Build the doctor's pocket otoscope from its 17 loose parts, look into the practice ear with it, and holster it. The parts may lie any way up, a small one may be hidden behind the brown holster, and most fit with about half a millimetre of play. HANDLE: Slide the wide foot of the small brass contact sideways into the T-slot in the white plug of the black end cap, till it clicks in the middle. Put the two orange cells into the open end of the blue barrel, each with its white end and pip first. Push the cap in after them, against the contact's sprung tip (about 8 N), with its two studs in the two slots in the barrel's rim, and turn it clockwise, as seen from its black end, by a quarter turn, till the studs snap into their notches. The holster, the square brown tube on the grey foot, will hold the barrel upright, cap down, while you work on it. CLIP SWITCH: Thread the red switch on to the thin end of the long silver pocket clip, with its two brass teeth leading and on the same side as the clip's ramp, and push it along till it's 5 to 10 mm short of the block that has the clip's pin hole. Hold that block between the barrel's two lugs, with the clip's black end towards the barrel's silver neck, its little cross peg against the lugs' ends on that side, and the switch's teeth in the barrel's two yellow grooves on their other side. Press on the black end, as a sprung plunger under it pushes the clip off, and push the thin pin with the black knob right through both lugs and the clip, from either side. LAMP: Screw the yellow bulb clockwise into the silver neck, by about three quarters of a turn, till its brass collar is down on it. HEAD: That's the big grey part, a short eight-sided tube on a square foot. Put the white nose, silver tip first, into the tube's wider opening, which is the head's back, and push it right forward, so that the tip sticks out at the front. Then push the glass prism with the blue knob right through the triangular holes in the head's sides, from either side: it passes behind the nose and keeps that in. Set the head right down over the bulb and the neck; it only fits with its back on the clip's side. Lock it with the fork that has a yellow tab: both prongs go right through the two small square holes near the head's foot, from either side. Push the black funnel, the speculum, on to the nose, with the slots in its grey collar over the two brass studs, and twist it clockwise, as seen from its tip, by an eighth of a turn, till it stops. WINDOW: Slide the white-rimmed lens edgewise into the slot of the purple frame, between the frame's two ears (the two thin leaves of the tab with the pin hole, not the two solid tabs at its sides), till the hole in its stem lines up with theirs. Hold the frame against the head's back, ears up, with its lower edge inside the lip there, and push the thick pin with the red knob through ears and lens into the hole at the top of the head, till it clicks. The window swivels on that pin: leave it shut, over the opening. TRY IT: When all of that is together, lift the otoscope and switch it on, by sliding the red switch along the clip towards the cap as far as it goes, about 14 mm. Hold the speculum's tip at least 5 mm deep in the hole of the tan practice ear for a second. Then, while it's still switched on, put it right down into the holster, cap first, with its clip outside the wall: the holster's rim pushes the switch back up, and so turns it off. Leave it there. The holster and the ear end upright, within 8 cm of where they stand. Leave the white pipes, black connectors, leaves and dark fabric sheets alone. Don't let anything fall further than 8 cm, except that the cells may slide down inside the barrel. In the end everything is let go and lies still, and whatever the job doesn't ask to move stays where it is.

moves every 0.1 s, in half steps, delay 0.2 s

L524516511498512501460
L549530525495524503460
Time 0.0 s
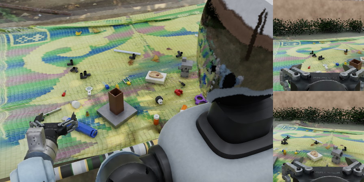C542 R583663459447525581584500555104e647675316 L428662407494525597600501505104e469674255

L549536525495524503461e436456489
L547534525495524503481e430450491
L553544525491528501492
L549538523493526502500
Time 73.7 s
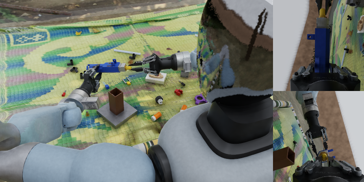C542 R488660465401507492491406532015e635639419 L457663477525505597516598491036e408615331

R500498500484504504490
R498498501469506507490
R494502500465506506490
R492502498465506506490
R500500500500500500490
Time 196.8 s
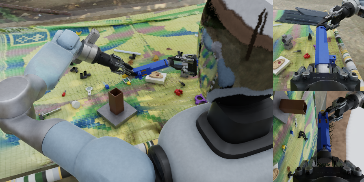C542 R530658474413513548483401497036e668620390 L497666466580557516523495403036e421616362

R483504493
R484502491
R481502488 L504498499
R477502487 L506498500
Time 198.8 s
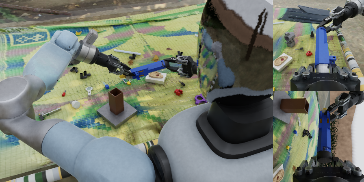C542 R526662475417521552480402507036e666622394 L494667467579559517525495403036e421616361

R493490496467504492490 L519490493
R492492498469504493490 L518490495
R492494498469504491490 L516492495
R492494498467504490490 L516492495
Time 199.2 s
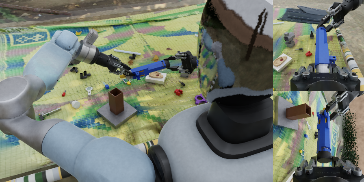C542 R527662474421539548474409532036e664621397 L494667467579558517525495403036e421616361

R492494498467504492490 L516492495
R492494498467506492490 L516492495
R492494498465506491490e467510538 L516492495
R492494498465504491490e462510541 L516492495
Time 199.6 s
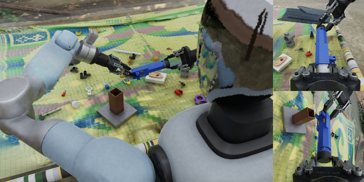C542 R527662474427556540470422554035e660620402 L494667467579558517525495403036e421616361

R492494500464504493490 L516492496
R492494498465504491490 L516490495
R494494498465506491490 L516490495
R494496498464506493490 L516490495
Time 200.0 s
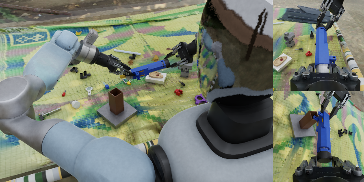C542 R527661473433570527467440573036e653621410 L494667467579558517525495403036e421616361

R494496498464506493490 L516490495
R494496498465506491490 L516490495
R494496498465506491490 L516490496
R492496498465506491490 L516490496
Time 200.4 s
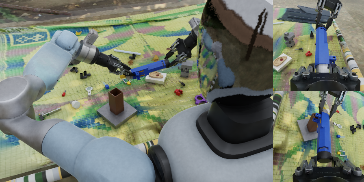C542 R527661473439578513467460586036e646619417 L494667467579559517525495403036e421616361

R492496498463506491490 L516490496
R494494498462506493490 L516490496
R494494498462506493490e450460526 L516490495
R494494498463506491490e446454525 L518490495
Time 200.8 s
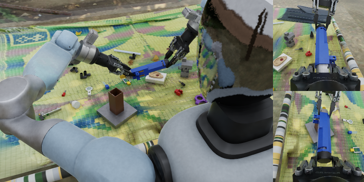C542 R527661472446584493470488595036e635615424 L494667467579559517525495403036e421616361

R494494500479504494490 L518490497
R493494502494502500490 L518490497
R494494498 L518490495
R495494496 L519490493
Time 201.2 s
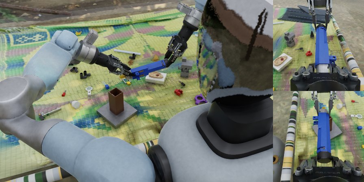C542 R527660472450584479472508596036e627610428 L494667467579559517525495403036e421616361

R495494496 L519490493
R494494498 L518490495
R492494498 L516490495
R492494498 L516490495
R493496496 L512492495
R495498496 L507494498501502498490
R494498498500500500490 L502498499
R495500496e503468497 L502498499
R497500497e503468497 L502498499
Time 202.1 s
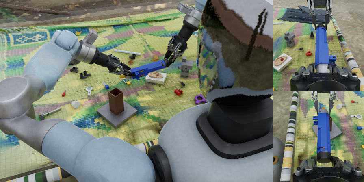C542 R527660472450584479472507596036e627610428 L494667467579559517525495403036e421616361

R501496496 L507494498
R499496498 L507494498
R497496497 L507494498
R497496497 L507494498
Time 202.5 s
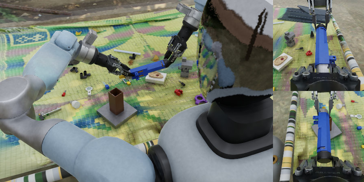C542 R526661472450584480472507596036e627606428 L494668467579558517525495403036e421616362

R497496497 L507494498
R497496497 L507494498
R497498497 L506496500
R497498497499500502514 L506496500
R497498497499500502509 L507496498
R497498497498500501507 L507496498
R503498503
R503498505
R503500505
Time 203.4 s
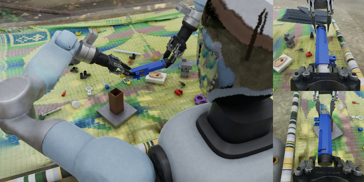C542 R526660471450584478471507596044e627606428 L494667467580558517524495403036e421616362

R505500506
R505500506
R503500505
R503500505
R503500505
R505500506
R505500506
R503500505
R503500505
R503500505
R503500505
R503500505
R501500502
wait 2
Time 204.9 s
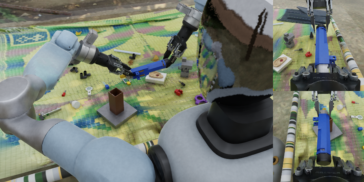C542 R526660472450584479472508596044e627606427 L495667467580558517524495403036e421616362

R524484510504502499500 L494494498503504511490
R549470519509504499500 L490490497506510523490
R553464525508506500500 L494482500506510523490
R550484522516512501500e554472468 L494482500507512525490
R553502525525518501500e573478453 L488484498509514532490
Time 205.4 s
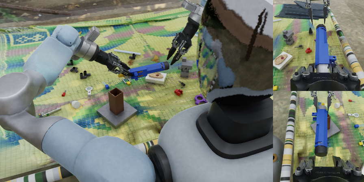C542 R532657474450585482474505597044e632604425 L493666466575565515520500402036e422612363

R537504509515510498500 L490478499510516535490
R508502494 L490476497510516535490
R495498494 L489480496508516534490
Re499478496 L487480496508516534490
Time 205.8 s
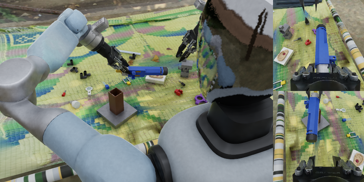C542 R540657478448585496483494598044e641601419 L490663466560579512509509401036e425603365

Re499472496 L488480498510516535490e524432505
L486478498510516535490e525430501
L484478497510516535490
L484480497510516535490
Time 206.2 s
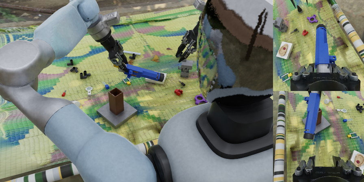C542 R540657478448585496482494598044e641598419 L487659465540591512494516401036e429592367

L486482498510516535490
Re497476497 L486480498510516535490
Re497472495 L484480497510516535490e533434494
R503500503 L484480497510516535490e538430493
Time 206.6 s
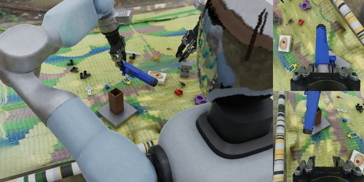C542 R540657478448585496482494598044e641598419 L484656465518597515478519404036e433582367

L482480499510514536490
L482480499510514536490
L484480497510516536490
Re497480497 L482480497510516535490
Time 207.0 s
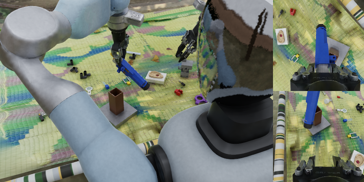C542 R540657478448586496482494598044e640594418 L481652464497598521462518409036e440570366

Re497478495 L482480499510514535490e540444485
R503500503 L482480499510514535490e545442484
L482476499512516537490
L478478497512516537490
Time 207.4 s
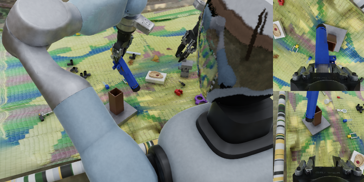C542 R540656478448586496482494598044e640592418 L478648464476593529448514416036e446562364

L482482497510514535490
Re497482497 L482484499510514535490
Re497480495 L485496500508512528490
R504500501 L488506498505506518490
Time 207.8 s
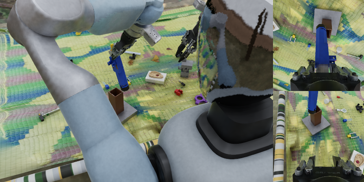C542 R540657478448585496482494598044e640591418 L475644464458582540436505423036e453555362

L487510500504504514490
L489508503507504512490
L489510503507506512490
L491506501503504511490
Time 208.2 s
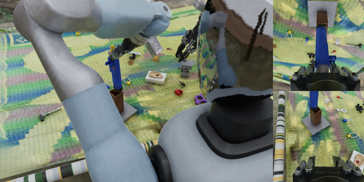C542 R540656478448586496482494598044e639589417 L474645463451575545432499427036e456552362

Re497486497 L493500502502500507490
Re497486497 L494494505
L492494506
L492494506
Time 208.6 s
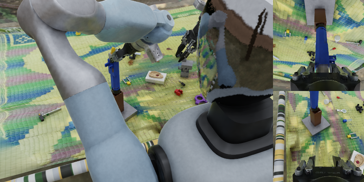C542 R540656478448585496482494598044e639588417 L473647463448572547430497429036e458552363

L492494506
L492494506
L492494506
L497494503
L499496504
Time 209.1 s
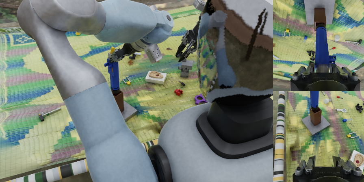C542 R540656478448586496482494598044e639587417 L473647463448571547430496428036e458552363

hold
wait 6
L496502499501500498490
L494506500
L494506498
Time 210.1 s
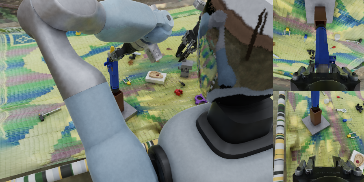C542 R540656478448586496482494598044e639587417 L472646464448571548430497428036e458552363

L499506498
L501502498
L501502498
hold
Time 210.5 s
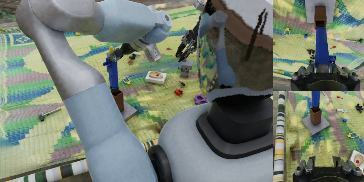C542 R540656478448586496482494598044e639587417 L472646464448571548431498428036e457552363

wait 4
L501504498
L500506500
L500504500
hold
hold
hold
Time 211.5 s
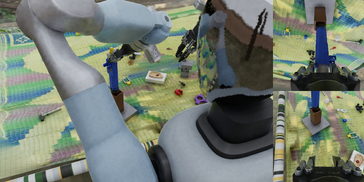C542 R540656478448586496482494598044e639587417 L472647464448571548430497428036e457553363

L499500502
L501498502
L499500502
L499502502
hold
L499502502
L499502502e491510503
L499504502e490510505
L502504501
L504502501
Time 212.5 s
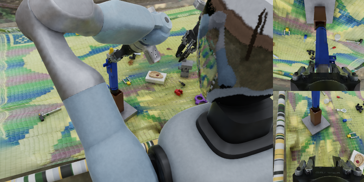C542 R540656478448586496482494598044e639587417 L471648464448571548430497428036e456553364

L501502502
L502504501
L502508501
L502514501
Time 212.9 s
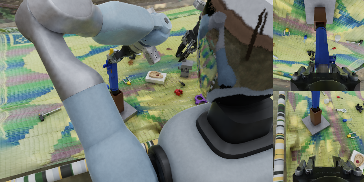C542 R540656478448586496482494598044e639587417 L471649464448571548431497428036e456554364

L500514500
L500516500
L498516499
L498516499
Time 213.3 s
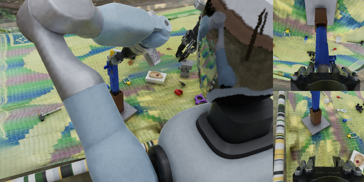C542 R540656478448586496482494598044e639587417 L472651464448571548430498428036e456555365

L498514499e491514508
L498516499e489516509
L499516498
L501514498
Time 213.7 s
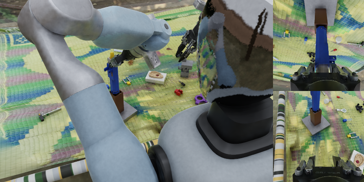C542 R540656478448586496482494598044e639587417 L472653464448571548430498428036e455557366

L501516498
L501518498
L499518498
L499516498
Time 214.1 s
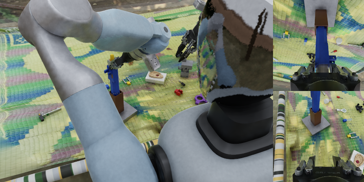C542 R540656478448586496482494598044e639587417 L472656464448571548430498428036e455558368

L501516498
L501516498
L499518498e491516508
L499516498e489516507
